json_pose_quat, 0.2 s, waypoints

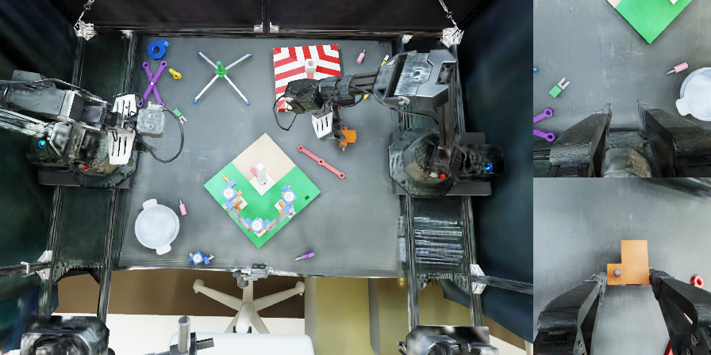R 88 -233 37, -24 -73 -65, -93 -1 36, 40. L -10 257 216, 0 -34 -94, -100 0 0, 25. Camera -218 -22 935, 18 1 -98, 3 -100 0
{"right": {"position": [0.088, -0.233, 0.037], "rotation": [0.390, 0.692, -0.586, 0.158], "gripper": 0.040}, "left": {"position": [-0.010, 0.257, 0.216], "rotation": [0.122, 0.698, -0.696, 0.119], "gripper": 0.025}}

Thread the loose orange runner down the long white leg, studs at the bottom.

{"right": {"position": [0.086, -0.234, 0.030], "rotation": [0.392, 0.693, -0.583, 0.160], "gripper": 0.000}, "left": {"gripper": 0.026}}
